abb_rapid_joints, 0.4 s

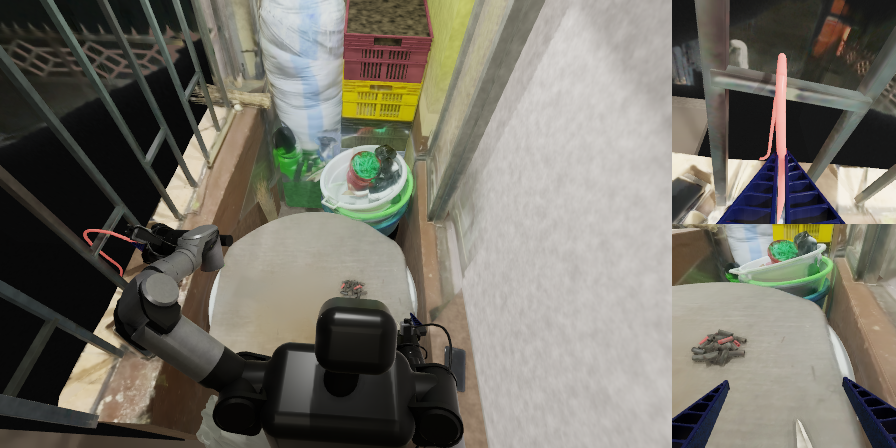R joints 31 -18 14 -118 -3 3 -84, 338 -213 110, 95 16 -28, 16 -99 0, 103. L joints 30 136 18 -104 53 86 -50, 387 643 468, 16 96 -23, 96 -11 25, 8. Camera -143 12 1384, 57 2 -82, 6 -100 2
T_ROB_R: MoveAbsJ [30.9,-18.0,14.4,-117.9,-2.8,3.4,-83.5], vmax, fine, tool0;
T_ROB_R: g_MoveTo 103.4;
T_ROB_L: MoveAbsJ [30.1,135.8,17.8,-104.2,52.8,86.2,-49.7], vmax, fine, tool0;
T_ROB_L: g_MoveTo 7.9;

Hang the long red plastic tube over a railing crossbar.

T_ROB_L: MoveAbsJ [53.3,151.2,28.5,-82.4,68.5,82.6,-53.9], vmax, fine, tool0;
T_ROB_L: g_MoveTo 0.0;
